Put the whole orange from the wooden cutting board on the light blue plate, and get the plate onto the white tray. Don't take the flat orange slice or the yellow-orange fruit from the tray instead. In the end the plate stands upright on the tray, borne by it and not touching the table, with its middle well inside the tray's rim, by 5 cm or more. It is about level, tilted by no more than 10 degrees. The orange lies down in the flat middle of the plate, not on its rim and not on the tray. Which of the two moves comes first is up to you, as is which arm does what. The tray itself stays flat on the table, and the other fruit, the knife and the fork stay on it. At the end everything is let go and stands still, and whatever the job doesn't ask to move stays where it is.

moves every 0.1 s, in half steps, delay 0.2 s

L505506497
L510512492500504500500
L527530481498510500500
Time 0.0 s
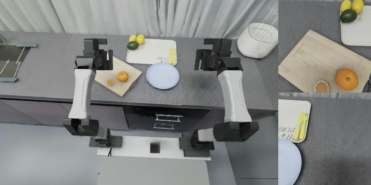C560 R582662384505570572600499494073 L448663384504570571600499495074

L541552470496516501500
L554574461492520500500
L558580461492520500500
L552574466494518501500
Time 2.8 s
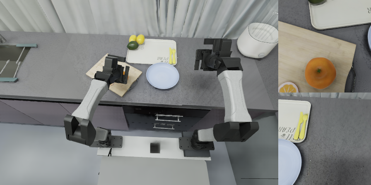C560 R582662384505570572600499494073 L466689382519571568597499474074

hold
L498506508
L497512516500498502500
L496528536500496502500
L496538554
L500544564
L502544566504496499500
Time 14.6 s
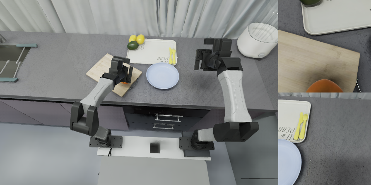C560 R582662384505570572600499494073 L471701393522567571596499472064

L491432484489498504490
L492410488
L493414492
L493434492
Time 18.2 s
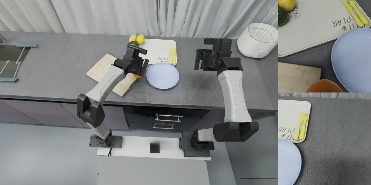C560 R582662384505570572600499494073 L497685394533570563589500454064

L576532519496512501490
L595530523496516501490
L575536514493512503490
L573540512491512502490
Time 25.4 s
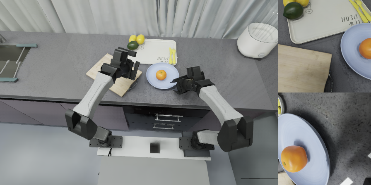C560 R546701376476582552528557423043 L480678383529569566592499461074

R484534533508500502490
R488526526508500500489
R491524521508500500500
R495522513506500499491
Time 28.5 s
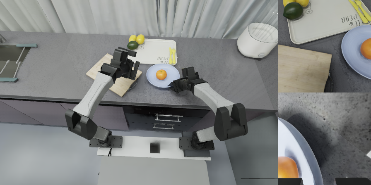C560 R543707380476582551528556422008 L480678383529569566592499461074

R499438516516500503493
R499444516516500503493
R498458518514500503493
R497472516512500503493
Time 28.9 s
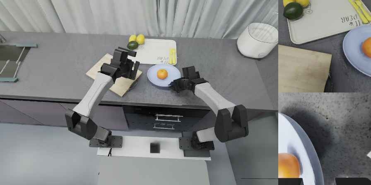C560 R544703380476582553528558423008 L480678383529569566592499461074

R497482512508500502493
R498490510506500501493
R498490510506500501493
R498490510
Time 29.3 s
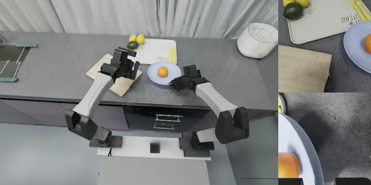C560 R544701381476580555528560425008 L480678383529569566592499461074

R498492510
R498492508
R498494508
R499496504
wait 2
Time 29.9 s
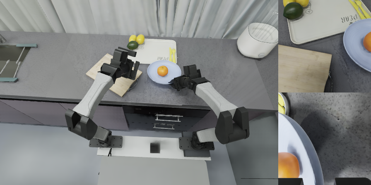C560 R543700382475579556527561426008 L480678383529569566592499461074

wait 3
R501502506
R499502512
R497502532502500500493
R497504551
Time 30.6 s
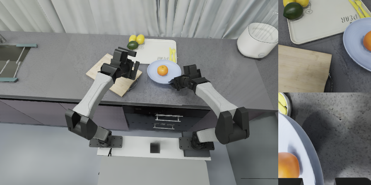C560 R543699383475578557527562427008 L480678383529569566592499461074

R494512572500500500493
R494520585500500500493
R497524569
R497522569498500500493
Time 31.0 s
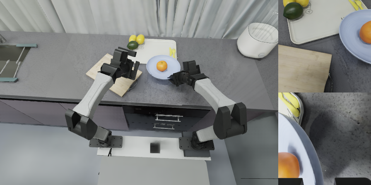C560 R542696392475576560527565429008 L480678383529569566592499461074

R494520574500500500493
R493520578
R496524583500498500493
R498528585498498498493
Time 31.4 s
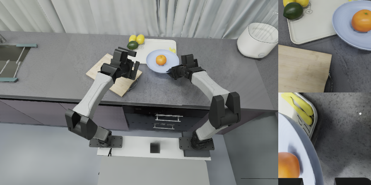C560 R541696404475574563526567431008 L480678383529569566592499461074

R497528581498498500493
R495530581498498500493
R495532581498498500493
R495534577
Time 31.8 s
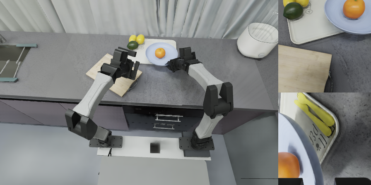C560 R540695418476572565525570433008 L480678383529569566592499461074

R497536579496498499493
R497540577494498499493
R498544565492498498493
R497568553488498499493
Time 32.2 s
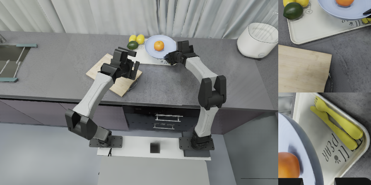C560 R539692433476567570525574437008 L480678383529569566592499461074

R495590540484498499493
R494610519482498498493
R493620503482498498493
R490610492484498499493
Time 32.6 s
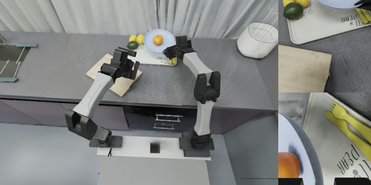C560 R537695442476566571525575439008 L480678383529569566592499461074

R490602490488498499493
R490598490488500499493
R488600487486500499493
R491592486484500499493
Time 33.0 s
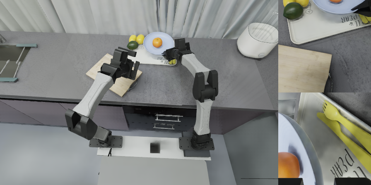C560 R537700443476566571525575439008 L480678383529569566592499461074

R491586486484500499493
R493582486484500499493
R495580487484500499493
R495582485484500499514
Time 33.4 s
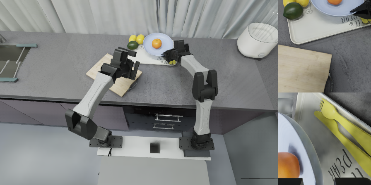C560 R537701443476565572525576439008 L480678383529569566592499461074

R495584485482500498509
R498576483482500498509
R498560483484500499494
R501534486490500498500
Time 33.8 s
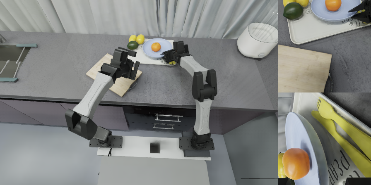C560 R536707443476567570525574438013 L480678383529569566592499461074

R502510492
R501504494
R501504494
R504494491496500499505
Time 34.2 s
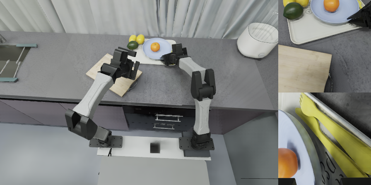C560 R536711442476569568525572435016 L480678383529569566592499461074

R505484487496500499505
R507466479496500499512
R510446474496500499508
R519420451496500499515
R525398432498500500508
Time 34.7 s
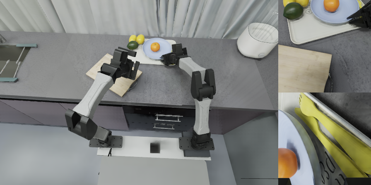C560 R536710441476570568525572435028 L480678383529569566592499461074

R528374408502500498506
R529360394
R525384405
R520418427
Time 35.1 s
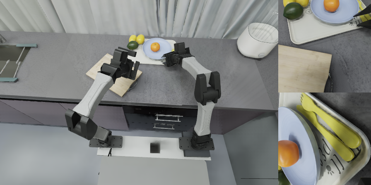C560 R538699429476572566525570433036 L480678383529569566592499461074

R514454446
R512478455
R511482457
R508470463
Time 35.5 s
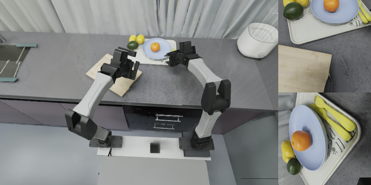C560 R540690421476570567525571434036 L480678383529569566592499461074

R506460471
R506454475
R504456472
R505460468
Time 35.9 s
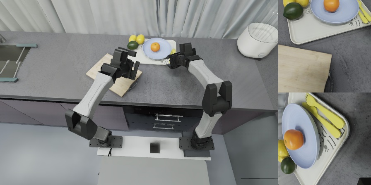C560 R540690418476571566525570433036 L480678383529569566592499461074

R505464468
R504466474
R504468480
R503470484
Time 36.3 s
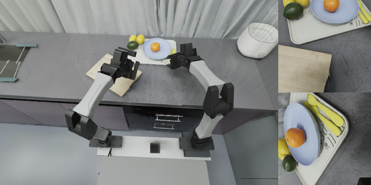C560 R540689416476571566525570433036 L480678383529569566592499461074

R503472484
R503470484
R503472486
R504482493
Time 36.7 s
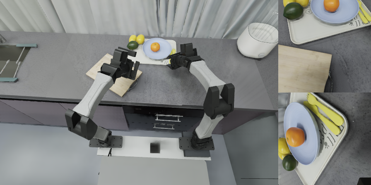C560 R540688415476571566526570433036 L480678383529569566592499461074

R503494497
R502506500
R502508500
R500506502
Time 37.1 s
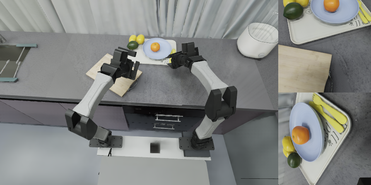C560 R541684414476570567525572435036 L480678383529569566592499461074

R500506502
R500504502
R500504502
R500504502
R500504502
R500504502
R500504502
R500504502
R500504502
R500504502
R500504502
R500504502
R500504502
R500504502
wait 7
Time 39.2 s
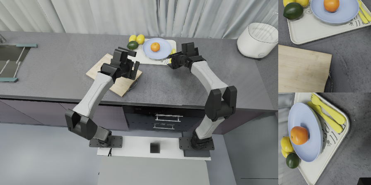C560 R541685414476570567525571434036 L480678383529569566592499461074

hold
hold
hold
